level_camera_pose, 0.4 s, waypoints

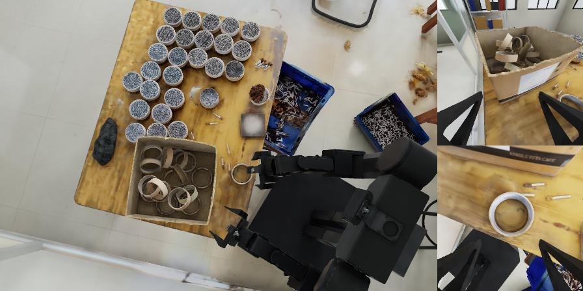R 151 1374 118, -49 87 -7, -12 1 99, 99. L 5 1276 -66, -79 37 49, 53 1 85, 99. Camera 1413, 0 99 16, 100 0 0
R538844279451587493488501599099 L501819234421537549553501585099

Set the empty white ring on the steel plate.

R524848279450587494489500599099 L501818234
